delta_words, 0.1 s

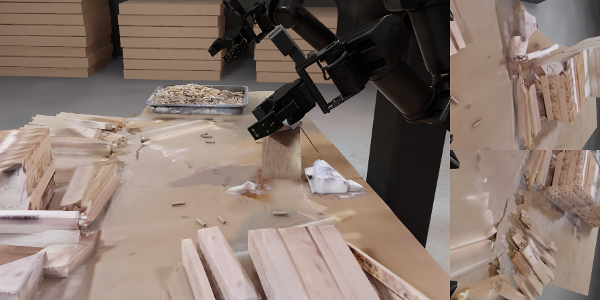R -34 328 1552, -74 58 -34, -41 1 91, 107. L 44 325 900, -81 58 8, 12 3 99, 107. Camera 580, 0 38 93, 100 0 0

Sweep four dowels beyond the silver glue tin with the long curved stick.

R right 2 down 2 away 2 tipaway 0
